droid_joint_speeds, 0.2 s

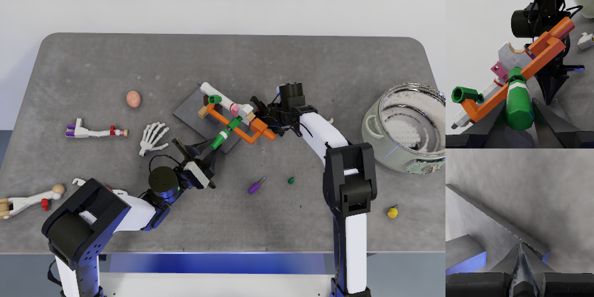R joints 12 135 100 -18 -34 52, 533 -94 22, 34 63 -70, -34 -61 -72, 0. L joints -37 110 37 76 5 44, 384 11 146, 76 -65 -1, -48 -55 -68, 23. Camera -1 4 928, 43 -2 -90, 0 -100 2

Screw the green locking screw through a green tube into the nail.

[-0.01, 0.00, 0.00, 0.00, 0.00, -0.01, 1.00, 0.01, -0.02, -0.01, -0.02, 0.01, -0.21, 1.00]
